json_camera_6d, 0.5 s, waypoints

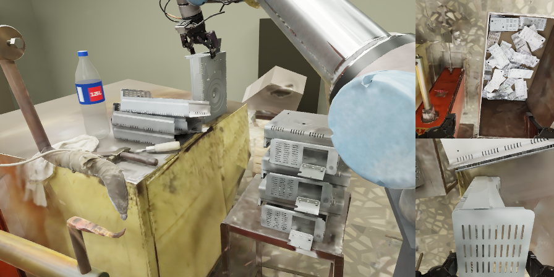R -16 -319 1133, 24 72 65, -84 -18 52, 88. L -202 -88 -127, -41 77 49, -33 38 -87, 88. Camera 392, -4 -92 -39
{"right": {"position": [-0.016, -0.319, 1.133], "rotation": [-0.493, 0.666, -0.560, -0.835, -0.183, 0.518], "gripper": 0.088}, "left": {"position": [-0.202, -0.088, -0.127], "rotation": [0.848, 0.520, -0.100, -0.332, 0.375, -0.865], "gripper": 0.088}}

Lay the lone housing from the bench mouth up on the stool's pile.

{"right": {"position": [-0.015, -0.316, 1.135], "rotation": [-0.494, 0.664, -0.560, -0.834, -0.181, 0.521], "gripper": 0.046}, "left": {"position": [-0.202, -0.088, -0.127], "rotation": [0.848, 0.520, -0.100, -0.332, 0.375, -0.865], "gripper": 0.088}}
